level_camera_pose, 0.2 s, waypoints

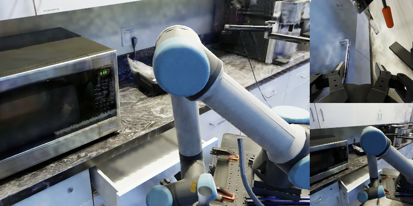R 87 813 825, 27 65 71, 57 49 -66, 58. Camera 866, 0 46 89, 100 0 0
R522703456527565571557549434058

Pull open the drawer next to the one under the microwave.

R522703456527565571557548434058
